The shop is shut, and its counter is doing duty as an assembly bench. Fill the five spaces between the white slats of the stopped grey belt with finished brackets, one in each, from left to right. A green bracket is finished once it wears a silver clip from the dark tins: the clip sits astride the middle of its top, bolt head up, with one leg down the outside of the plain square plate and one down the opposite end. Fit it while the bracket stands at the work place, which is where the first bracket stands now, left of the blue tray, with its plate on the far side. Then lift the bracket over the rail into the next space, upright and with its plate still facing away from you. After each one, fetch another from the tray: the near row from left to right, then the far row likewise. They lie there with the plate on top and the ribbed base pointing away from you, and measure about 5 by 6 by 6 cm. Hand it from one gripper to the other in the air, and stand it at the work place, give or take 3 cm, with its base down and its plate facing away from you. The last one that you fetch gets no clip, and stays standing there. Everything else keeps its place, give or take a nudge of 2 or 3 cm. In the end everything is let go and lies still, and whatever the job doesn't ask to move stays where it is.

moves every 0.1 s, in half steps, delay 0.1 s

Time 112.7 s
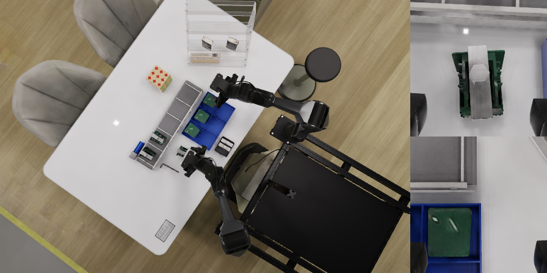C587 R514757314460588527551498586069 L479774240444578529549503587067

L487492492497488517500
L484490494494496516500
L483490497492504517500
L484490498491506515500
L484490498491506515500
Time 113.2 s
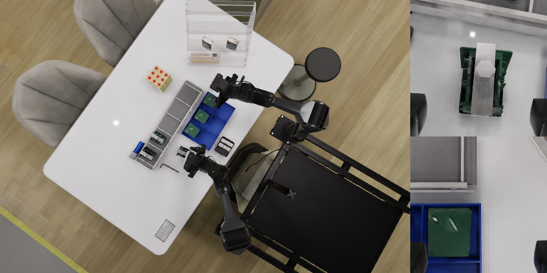C587 R514757314460588527551498586069 L480775239441577525539501592067

L486492497491506515500
L485492495491506515500
L485492495491506515500
L485492495488508515500
L485492495488508515500
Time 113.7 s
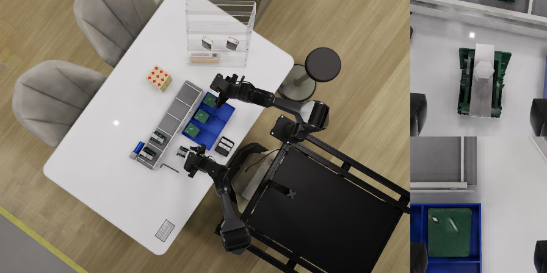C587 R514757314460588527551498586069 L480774239441576525539500592067

L485492495488508515500
L485492495491506515500
L485492495491506515500
L476512499490510514500
L464532504492514513500
L459542510492516513500
L456544510492514513500
L459536510492512513500
L461530509492510513500
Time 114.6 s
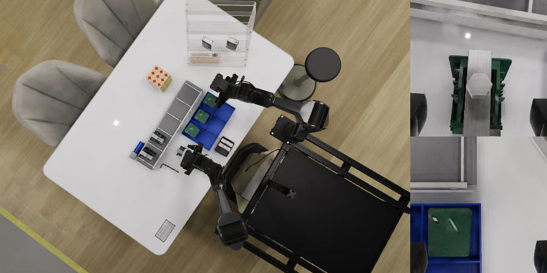C587 R514757314460588527551498586069 L476781242442576528542500591067

L462524508492508513500
L463518510494508513500
L471504507494508513500
L478494503494508513500
L482488502494508513468
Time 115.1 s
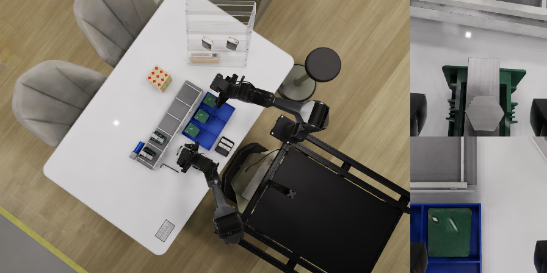C587 R514757314460588527551498586069 L471788243442577527543500590067

L484486501494508513468
L486488500494508513481
L486488497492508513485
L486488497492508513485
L486488497492508513485
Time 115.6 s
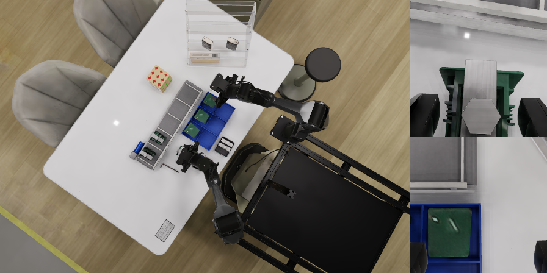C587 R514757314460588527551498586069 L471788244442577528543500590050

L484466494493506514490
L485444491494504513490
L486414493494504513490
L484390494494504513490
L494382513495508515490
L504384528494514513490
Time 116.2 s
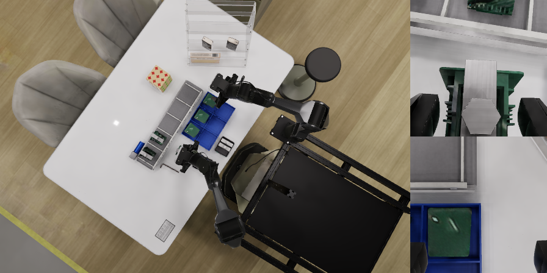C587 R514757314460588527551498586069 L471778245442576528543500590050

L509418542494518513490
L513448549493520514490
L509472547493518514490
L504484538492516513490
L499486527493514514490
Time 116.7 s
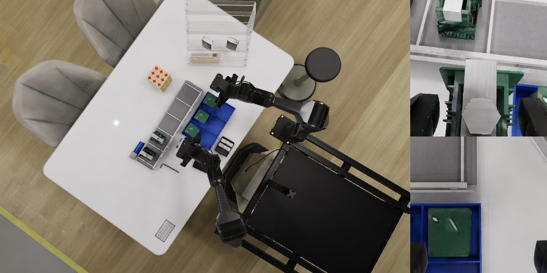C587 R514757314460588527551498586069 L474769253443577531548500588050

L498480523494512513490
L497476521495510515490
L496474519497510514490
L495474518497512514490
L495474518498512516490
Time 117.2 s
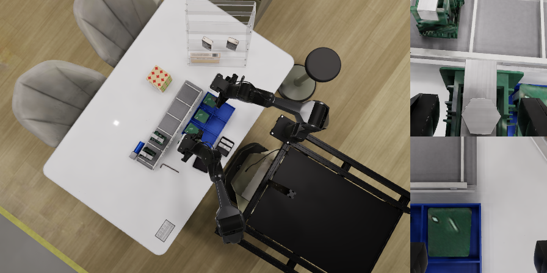C587 R514757314460588527551498586069 L475769257445577531551501586050

L496472519498512516490
L494472516498510516490
L492472510498510516490
L492474506497508514490
L491474504497508514490
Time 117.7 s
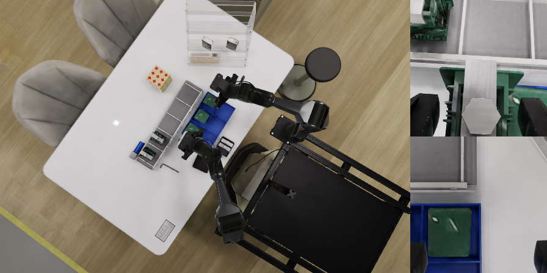C587 R514757314460588527551498586069 L476769260445577533553501585050

L489474502498508516490
L489474502498508516490
L489474502498508516490
L489474502498508516490
L489474502498508516490
L489474502498508516490
L489474502498508516490
L489474502498508516490
L489476502497506514490
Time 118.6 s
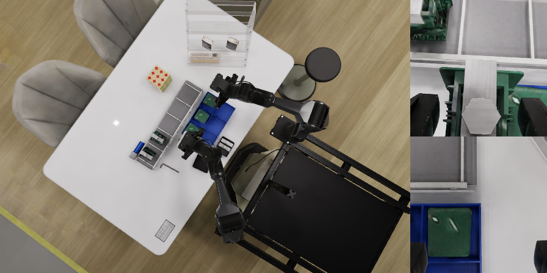C587 R514757314460588527551498586069 L476769260445577533553502585050

L491478501498504511490
L493482500500502507490
L496484501502502506490
L496484501502502506490
L496486501
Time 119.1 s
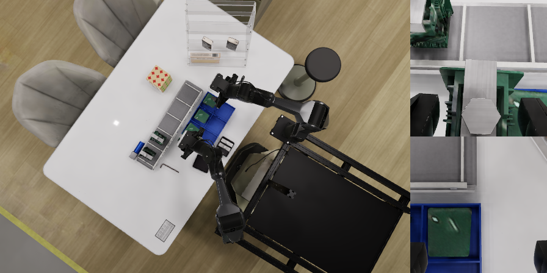C587 R514757314460588527551498586069 L476768260443576533555505584050

L496486501
L496486501
L497486499
L497486499
L497486499
L497488499
L497488499
L497492499
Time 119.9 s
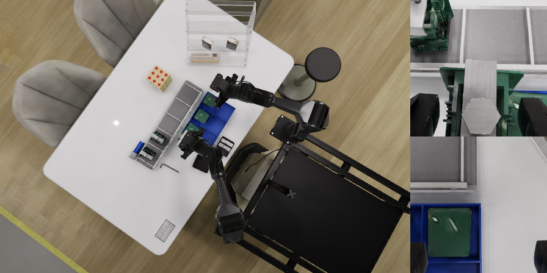C587 R514757314460588527551498586069 L475767260443575533555505583050

L497494499
L497494499
L497494499
L497494499
L497494499
L497494499
L497494499
L497496499
L497496499
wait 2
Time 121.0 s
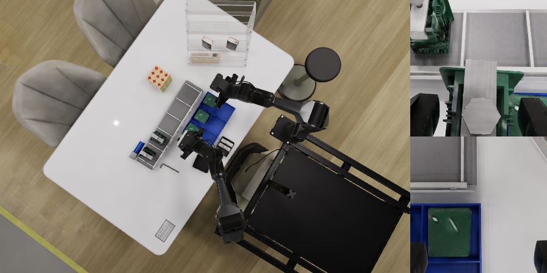C587 R514757314460588527551498586069 L475767261442574534555506583050

hold
L478498514502500499490
L457498529503498498490
L438498548505498497490
L432504557504498495490
L442506553503498493490
L444504554504498492490
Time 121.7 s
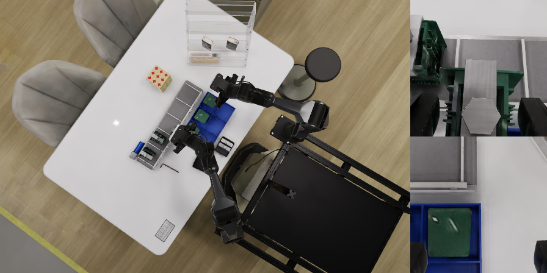C587 R514757314460588527551498586069 L466766268442574535555503584050

L442498557504498492490
L444494554506500494490
L450502547506500494490
L457512543508500494490
L472522533508502497490
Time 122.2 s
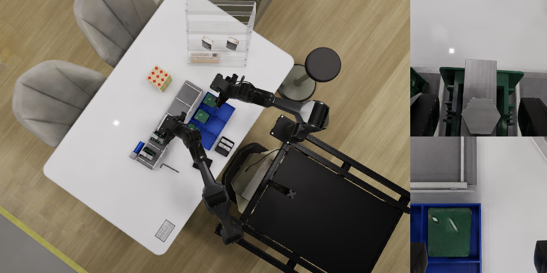C587 R514757314460588527551498586069 L455769279444576535554501584050

L483528521510502501490
L493520514510502501490
L495512515511502502490
L496506512508502502490
L497506509508502502490
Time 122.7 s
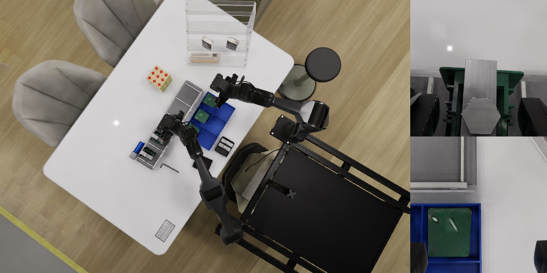C587 R514757314460588527551498586069 L452778281445576535554500584050

L497498509507500500490
L497490509508500502490
L497482509508500502514
L497476509510502501513
L499478510510502501510
